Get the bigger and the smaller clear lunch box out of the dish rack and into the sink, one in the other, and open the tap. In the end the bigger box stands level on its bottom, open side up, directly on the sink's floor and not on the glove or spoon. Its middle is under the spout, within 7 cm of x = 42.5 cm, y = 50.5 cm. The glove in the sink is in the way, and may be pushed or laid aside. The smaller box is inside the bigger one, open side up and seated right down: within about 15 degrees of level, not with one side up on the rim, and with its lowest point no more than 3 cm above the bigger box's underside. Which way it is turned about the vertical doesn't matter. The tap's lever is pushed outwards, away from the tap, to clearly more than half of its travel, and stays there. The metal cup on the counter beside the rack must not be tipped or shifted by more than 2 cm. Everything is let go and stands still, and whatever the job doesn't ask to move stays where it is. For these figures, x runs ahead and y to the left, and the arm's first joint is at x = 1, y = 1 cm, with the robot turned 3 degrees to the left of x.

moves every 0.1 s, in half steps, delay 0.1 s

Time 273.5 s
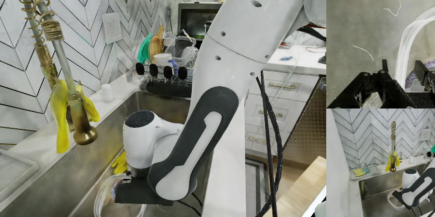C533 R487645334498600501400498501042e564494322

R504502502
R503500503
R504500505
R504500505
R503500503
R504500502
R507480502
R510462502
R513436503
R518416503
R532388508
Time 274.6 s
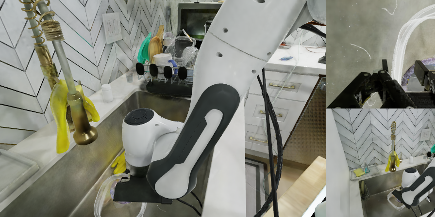C533 R485641335496600501400496501042e566491321

R543366512
R555352533503500495500
R564346554508504494500
R572346570509506492500
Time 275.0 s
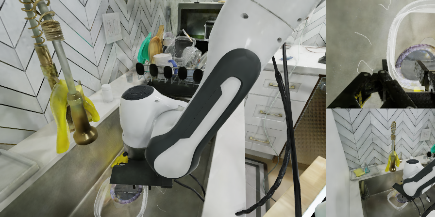C533 R487623339497600503400497503042e576482320

R575350576509508492500
R575354576511508494500
R572356576511508494500
R572358576511510494500
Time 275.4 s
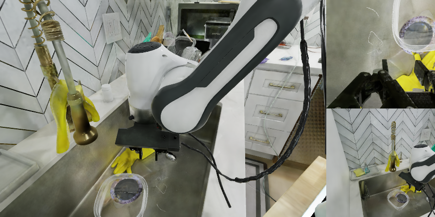C533 R493602351498600508400498507042e590473320

R572360576511510494500
R569360575511512494500
R566360578512512493500
R561358579512512493500
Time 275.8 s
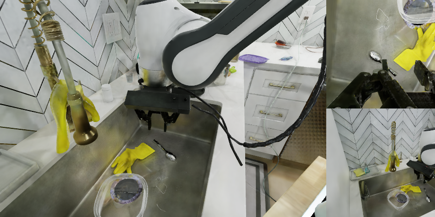C533 R500582362500599512401498512042e603468319

R557360580512512493500
R555364584512512493500
R555370587512512493500
R553384594512512493500
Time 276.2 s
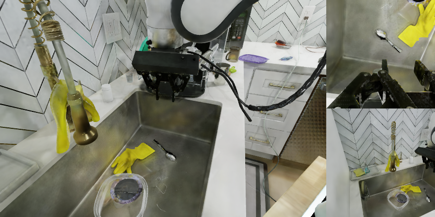C533 R506562375502598518402498518042e611465318

R552394599512510493500
R549416599512510493500
R546432594512508493500
R541446585511508491500
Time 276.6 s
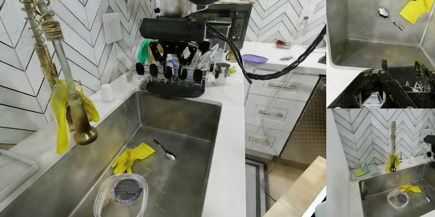C533 R511548389503597523403497525042e614465318

R538456585511508491500
R536462589511510491500
R534468593514510491500
R534476599512512490500
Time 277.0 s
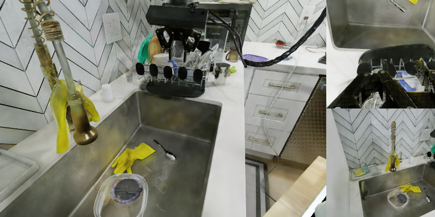C533 R515542401505596528405496530042e614465320

R532484600512512490500
R532488603512514493500
R522492578509510492500
R520492579511510494500
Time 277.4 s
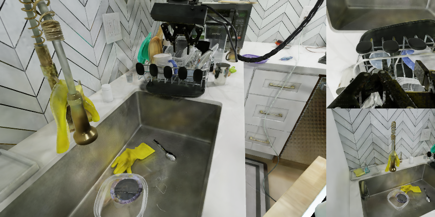C533 R520540414509594533407496536042e611466322

R518492586512510496500
R521492599513512494500
R517494584512510496500
R517496587512512496500
